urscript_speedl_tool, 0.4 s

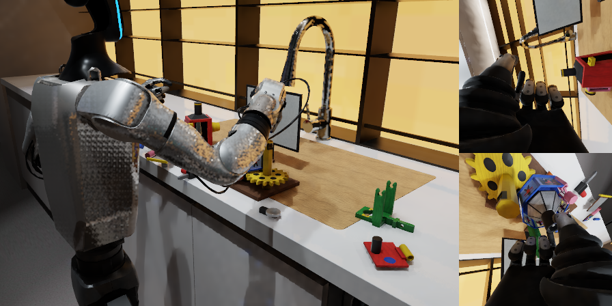R 43 258 864, -47 86 19, -34 2 -94, 24, tips -5 -77 141, -5 -116 143, 3 -82 91, 19 -84 92, 32 -91 85. L -166 173 1049, 93 -34 -16, 9 -21 97, 25, tips -3 83 138, -2 123 140, 6 89 85, 19 95 84, 32 100 78. Camera 378, 0 33 94, 100 0 0

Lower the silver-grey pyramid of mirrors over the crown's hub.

speedl(in_tool([0.009, 0.004, 0.008, 0.02, 0.00, 0.05]), a=5) # right
rq_move(255) # right
set_thumb([0.000, 0.000, 0.000]) # right
set_index([0.000, 0.000, 0.000]) # right
set_middle([0.000, 0.000, 0.000]) # right
set_ring([0.000, 0.000, 0.000]) # right
set_little([0.000, 0.000, 0.000]) # right
speedl(in_tool([0.000, 0.000, 0.000, 0.00, 0.00, 0.00]), a=5) # left
rq_move(170) # left
set_thumb([0.000, 0.000, 0.000]) # left
set_index([0.000, 0.000, 0.000]) # left
set_middle([0.000, 0.000, 0.000]) # left
set_ring([0.000, 0.000, 0.000]) # left
set_little([0.000, 0.000, 0.000]) # left
